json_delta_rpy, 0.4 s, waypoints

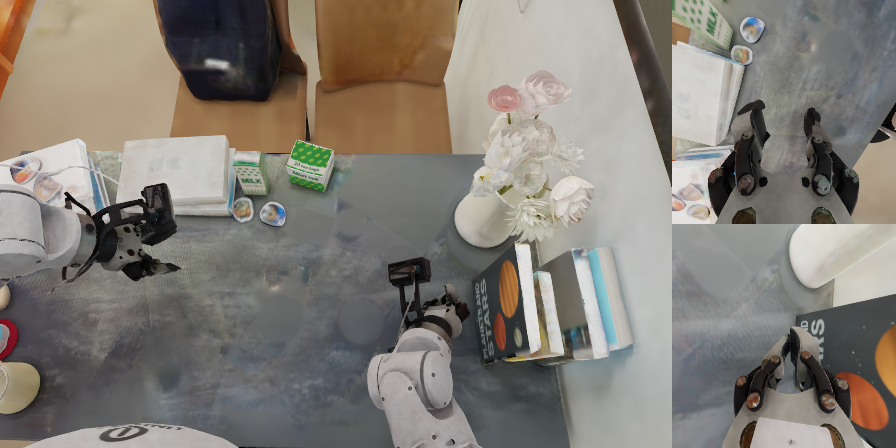R 337 -369 67, 64 -42 -64, 4 -82 58, 0. L 388 131 169, 17 -47 -86, -94 -34 0, 49. Camera 161 -176 871, 37 2 -93, 1 -100 -2

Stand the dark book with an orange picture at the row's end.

{"right": {"position": {"x": -13.6, "y": -25.2, "z": -42.2}, "rotation": {"roll": -10.9, "pitch": 12.1, "yaw": -15.8}}, "left": {"position": {"x": -0.2, "y": 0.0, "z": -0.1}, "rotation": {"roll": 0.0, "pitch": -0.1, "yaw": -0.1}, "grip": 0.42}}
